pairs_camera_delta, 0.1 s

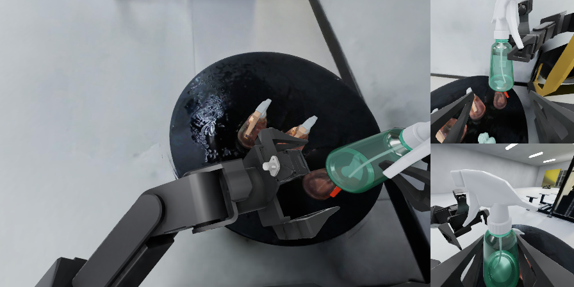R 238 9 262, -85 -46 25, 52 -77 37, 52. L 146 46 296, 96 -16 21, 24 89 -39, 99. Camera 573, 3 -41 -91

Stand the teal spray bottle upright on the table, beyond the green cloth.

R: grip=-18 | L: position x=+32 y=-9 z=+3 rotation rx=-0.4 ry=-0.7 rz=+0.0 grip=+1
